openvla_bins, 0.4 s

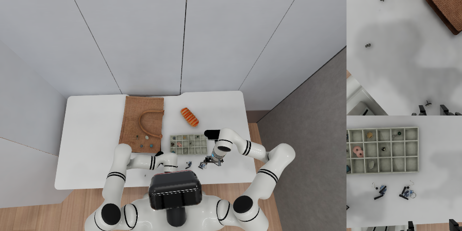R 207 246 1106, 0 45 90, 100 -3 1, 59. L -11 331 1223, 0 35 94, 63 -72 27, 27. Camera 1303, 0 -35 -94

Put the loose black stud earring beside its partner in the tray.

128 128 128 128 128 128 255 127 131 139 128 128 128 114
